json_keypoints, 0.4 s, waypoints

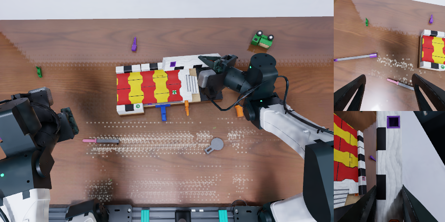R 432 -55 197, 60 77 -19, 46 -14 88, 33. L 253 329 231, 66 21 -72, 29 -96 -2, 68. Camera 54 30 794, 35 2 -93, 0 -100 -2
{"right": {"points": [359.2, -148.1, 220.4, 419.5, -51.6, 174.0, 443.6, -58.8, 220.4]}, "left": {"points": [173.7, 303.7, 318.0, 265.0, 287.2, 230.2, 240.0, 371.1, 232.1]}}

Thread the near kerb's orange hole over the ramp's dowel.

{"right": {"points": [358.2, -107.8, 239.2, 411.8, -2.0, 217.9, 417.4, -2.9, 237.1]}, "left": {"points": [204.0, 284.6, 384.6, 285.4, 249.3, 292.8, 280.0, 336.6, 296.1]}}
